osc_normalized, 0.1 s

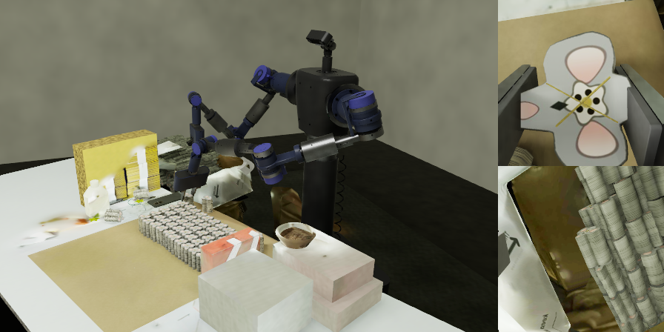R 422 -483 131, 1 -2 -100, 1 -100 2, 90. L 562 -138 57, 10 -42 -90, -97 -22 0, 40. Camera 942 1735 904, -32 -88 -34, -94 34 0

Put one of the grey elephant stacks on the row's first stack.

[0.000, 0.000, 0.000, 0.000, 0.000, 0.000, -0.99, 0.001, -0.005, 0.039, 0.000, 0.000, 0.000, 0.26]
